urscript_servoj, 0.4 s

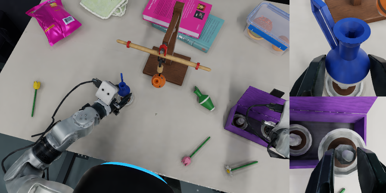R joints -37 -71 4 10 98 76 -39, 311 -333 100, 47 -21 -86, -20 -97 13, 20. L joints -11 48 -14 -27 -49 32 9, 329 125 68, 83 -37 -40, -41 -91 0, 42. Camera 88 -9 693, 36 9 -93, 25 -97 0
servoj([-0.6528, -1.2436, 0.0773, 0.1749, 1.7025, 1.3239, -0.6829]) # right
rq_move(194) # right
servoj([-0.1932, 0.8402, -0.2432, -0.4627, -0.8497, 0.5581, 0.1526]) # left
rq_move(127) # left

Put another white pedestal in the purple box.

servoj([-0.7525, -1.1811, 0.1469, 0.3036, 1.6646, 1.3058, -0.7049]) # right
rq_move(236) # right
rq_move(170) # left
